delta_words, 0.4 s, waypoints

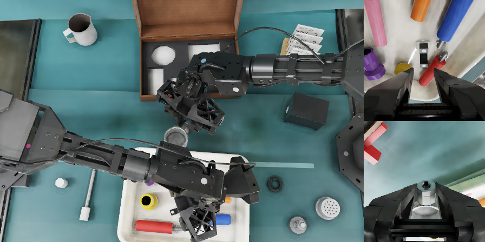R -4 728 217, -11 97 -22, 82 -4 -56, 23. L -14 715 28, -22 97 -11, 33 -4 -94, 27. Camera 792, -2 95 30, 100 2 0

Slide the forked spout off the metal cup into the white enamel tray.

R right 9 down 23 away 24 tipaway 8 ccw 1 tipright 3 close 23 L right 5 up 13 away 3 tipright 1 close 1
